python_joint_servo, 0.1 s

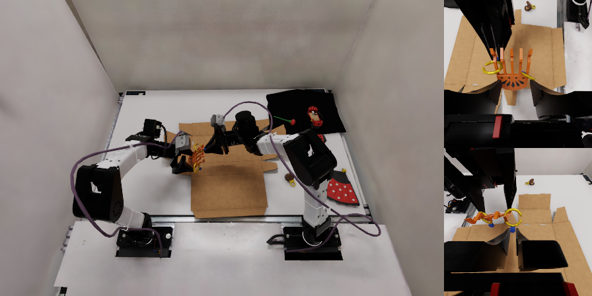R joints 35 113 64 27 -57 -14, 314 81 134, -6 98 -21, 100 4 -7, 10. L joints -7 83 49 -31 59 62, 268 138 127, 11 -88 -47, -99 -11 -1, 70. Camera -209 2 946, 54 2 -84, 1 -100 -2
right.servo_j([0.607, 1.968, 1.122, 0.463, -0.991, -0.251])
right.gripper.move(0.010)
left.servo_j([-0.124, 1.448, 0.855, -0.549, 1.026, 1.083])
left.gripper.move(0.070)

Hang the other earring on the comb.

right.servo_j([0.607, 1.968, 1.122, 0.464, -0.990, -0.251])
right.gripper.move(0.000)
left.servo_j([-0.124, 1.444, 0.849, -0.548, 1.017, 1.074])
left.gripper.move(0.028)
